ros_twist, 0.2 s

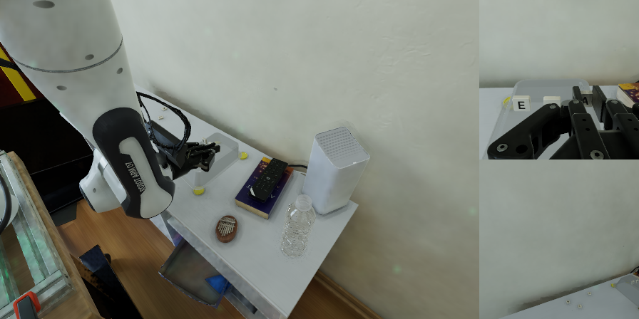R 509 -135 104, 97 0 -23, 0 -100 1, 18. Camera 191 -573 577, 50 51 -70, 70 -72 -3

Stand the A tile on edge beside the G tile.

twist: {linear: {x: 0.003, y: 0.001, z: -0.024}, angular: {x: 0.00, y: 0.00, z: 0.00}}
gripper: {position: 0.000}
